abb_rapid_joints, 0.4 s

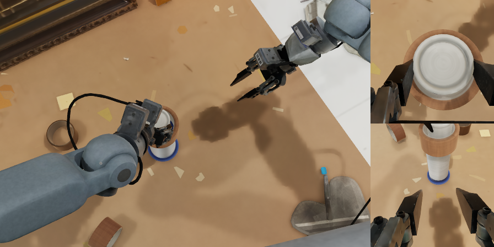R joints -11 38 -42 73 30 6 -68, 453 -146 269, -10 74 -67, 99 14 0, 42. L joints 1 -41 74 -111 -88 22 -35, 439 56 225, 46 -34 -82, -60 -80 0, 61. Camera 112 67 1190, 30 -7 -95, -24 -97 0
T_ROB_R: MoveAbsJ [-10.6,38.5,-42.1,73.2,29.9,6.2,-67.8], vmax, fine, tool0;
T_ROB_R: g_MoveTo 41.7;
T_ROB_L: MoveAbsJ [0.6,-40.8,73.6,-111.0,-87.8,22.1,-34.6], vmax, fine, tool0;
T_ROB_L: g_MoveTo 60.9;

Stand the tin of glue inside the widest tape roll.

T_ROB_L: MoveAbsJ [0.7,-40.9,73.6,-111.0,-87.7,22.1,-34.6], vmax, fine, tool0;
T_ROB_L: g_MoveTo 90.4;
